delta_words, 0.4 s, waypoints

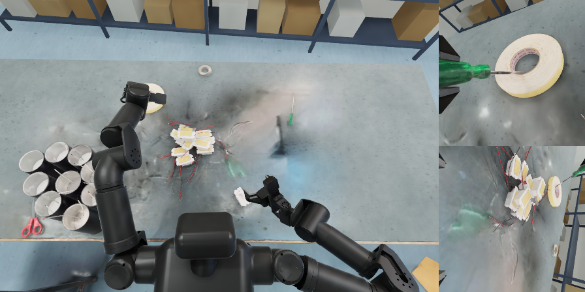R 160 993 298, -45 54 71, 84 0 54, 107. L -404 927 695, -41 77 48, -11 48 -87, 31. Camera 1132, 1 90 43, 100 -1 0

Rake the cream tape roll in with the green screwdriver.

R right 0 close 1 L right 4 down 2 near 75 tipnear 2 tipright 1 close 31
